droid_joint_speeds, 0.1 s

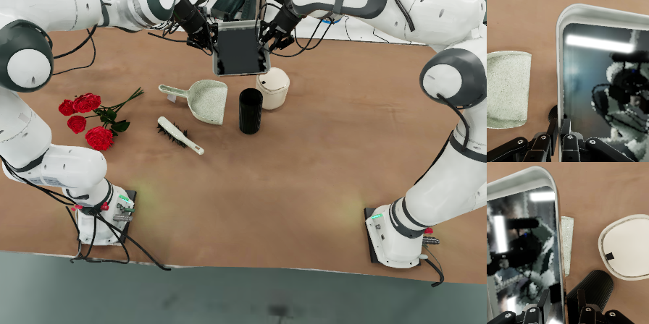R joints 23 24 15 -89 22 123 21, 533 -18 319, -6 47 -88, 9 -88 -47, 35. L joints -1 3 -29 -118 -31 133 -15, 519 166 317, 8 -48 -87, 8 -87 49, 7. Camera -289 14 1030, 45 2 -89, 7 -100 1

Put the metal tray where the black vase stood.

[-0.02, 0.00, 0.01, 0.01, -0.01, 0.00, 0.00, 0.58, 0.02, 0.01, -0.02, 0.01, 0.01, -0.01, -0.01, 1.00]
